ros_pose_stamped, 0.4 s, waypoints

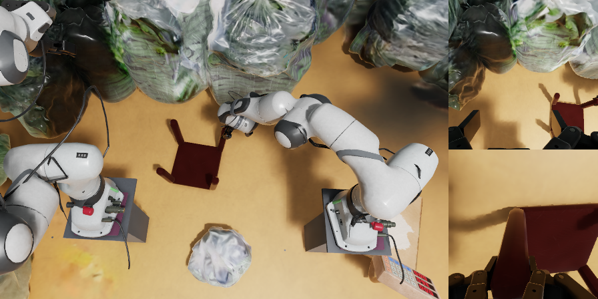R 453 23 200, -7 40 -92, -98 12 13, 42. L 345 531 903, 48 -1 -88, 0 -100 1, 88. Camera -290 -3 1648, 41 1 -91, 5 -100 1
right_pose: {position: {x: 0.4527, y: 0.0234, z: 0.2004}, orientation: {x: -0.638, y: 0.742, z: 0.178, w: 0.103}}
right_gripper: {position: 0.0423}
left_pose: {position: {x: 0.3450, y: 0.5313, z: 0.9026}, orientation: {x: 0.969, y: 0.003, z: 0.249, w: 0.005}}
left_gripper: {position: 0.0880}

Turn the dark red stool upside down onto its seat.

right_pose: {position: {x: 0.4549, y: 0.0233, z: 0.1974}, orientation: {x: -0.639, y: 0.742, z: 0.175, w: 0.102}}
right_gripper: {position: 0.0013}
